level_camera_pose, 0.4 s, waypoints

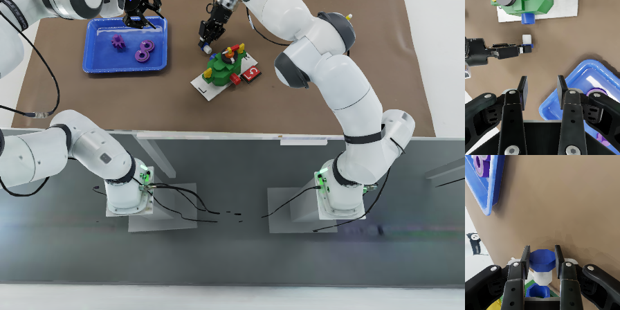R -104 969 787, -52 70 -49, 54 71 45, 34. L -234 740 693, 37 91 21, -69 42 -59, 37. Camera 1001, 1 95 31, 100 -1 0
R474742447448570451554571545034 L441685423537591521431542441037

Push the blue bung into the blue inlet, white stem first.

R473742444447571453553571546000 L442685423537591521431542441038
